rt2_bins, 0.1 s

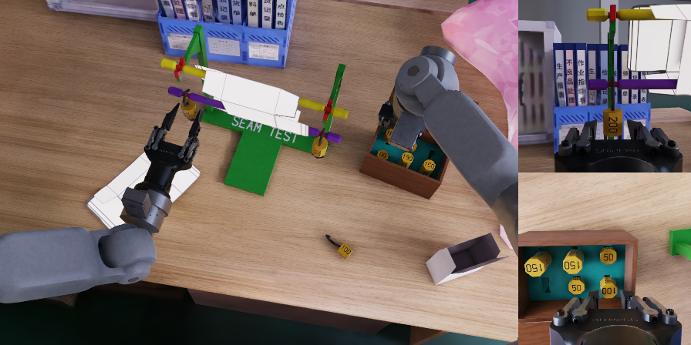R 682 -160 80, 21 2 -98, 20 98 7, 29. L 596 247 167, 100 -10 0, -10 -100 0, 44. Camera 92 -6 1163, 38 8 -92, 21 -98 0

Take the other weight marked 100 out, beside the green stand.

0 128 128 126 128 128 128 184 128 128 128 128 128 128 144
